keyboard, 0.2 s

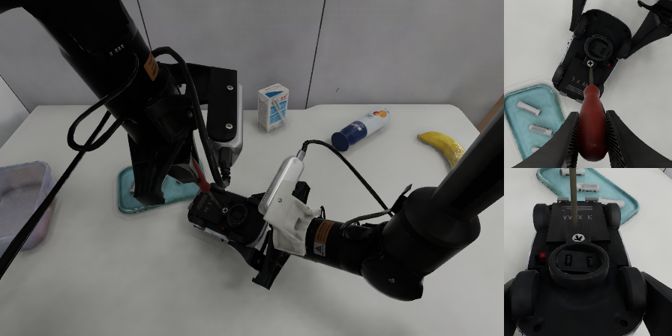R -3 396 232, -73 48 49, 43 -24 87, 80. L -78 257 229, 19 97 14, 5 13 -99, 19. Camera 465, 0 75 66, 100 -1 0

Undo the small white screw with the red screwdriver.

R> x41 L> d1 r1 w2 i4 e21 j3 x13
